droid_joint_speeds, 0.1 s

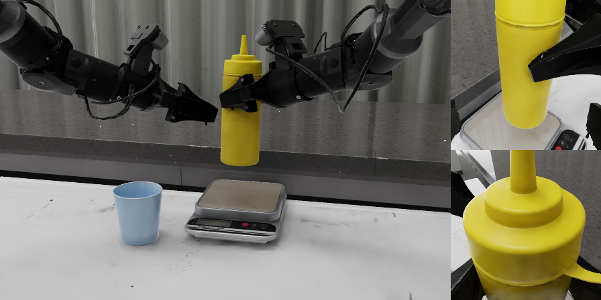R joints 20 121 -91 -87 -40 74, 484 42 211, 43 85 -29, 89 -46 -3, 62. L joints -5 99 -58 83 -43 -66, 434 104 201, 59 -72 -37, -77 -64 1, 100. Camera -270 -129 336, 93 24 -27, 25 -97 0

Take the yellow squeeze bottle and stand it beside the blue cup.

[-0.01, 0.01, -0.02, -0.05, -0.02, 0.03, 0.48, 0.00, 0.00, 0.00, 0.00, 0.00, 0.00, 0.00]
